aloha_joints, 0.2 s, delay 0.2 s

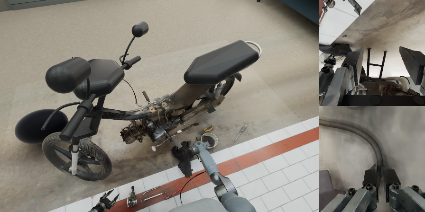R joints -44 74 20 47 97 -3 50, 486 -377 20, 22 -15 -96, -97 -12 -21, 8. L joints 36 -3 64 -97 129 25 -9, 294 337 240, 51 -55 -67, 73 68 -1, 49. Camera 112 74 1493, 53 -14 -83, -26 -96 0
[0.634, -0.047, 1.110, -1.684, 2.244, 0.440, -0.157, 0.48, -0.771, 1.290, 0.341, 0.824, 1.687, -0.061, 0.868, 0.08]

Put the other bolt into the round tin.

[0.634, -0.047, 1.110, -1.684, 2.244, 0.440, -0.157, 0.49, -0.768, 1.293, 0.345, 0.820, 1.686, -0.069, 0.869, 0.23]
